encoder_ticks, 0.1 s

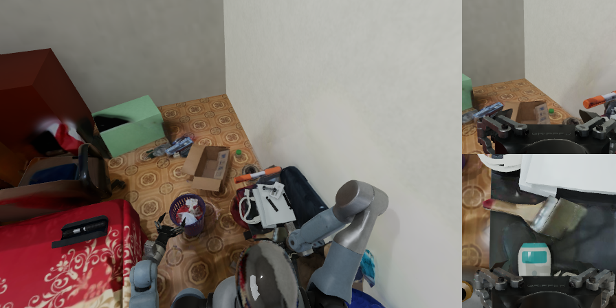R joints -109 -64 36 134 146 8 23, 308 -218 486, 22 4 -97, 23 -97 1, 104. L joints 94 -62 -72 -134 -41 34 23, 421 334 710, 93 -26 -26, -27 -96 0, 104. Camera -67 77 1722, 65 -3 -76, -5 -100 -1
807,1321,2459,3572,3713,2145,2309,104,3121,1348,1232,523,1580,2430,2311,104

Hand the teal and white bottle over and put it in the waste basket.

806,1311,2419,3629,3713,2186,2308,104,3121,1348,1232,523,1580,2430,2311,104
